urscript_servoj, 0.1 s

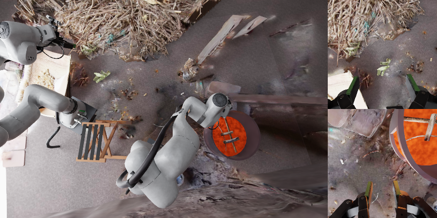R joints 3 -19 -26 -147 -15 135 32, 410 -547 389, 9 -8 -99, -67 -74 0, 45. L joints 4 -63 6 -161 2 127 10, 353 412 561, 50 0 -87, -1 -100 -1, 91. Camera 91 -384 1424, 19 10 -98, 47 -88 0
servoj([0.0468, -0.3278, -0.4501, -2.5620, -0.2586, 2.3641, 0.5573]) # right
rq_move(129) # right
servoj([0.0731, -1.0965, 0.0995, -2.8034, 0.0307, 2.2247, 0.1788]) # left
rq_move(0) # left

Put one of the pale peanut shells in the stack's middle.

servoj([0.1213, -0.3091, -0.3454, -2.6558, -0.2493, 2.4328, 0.6830]) # right
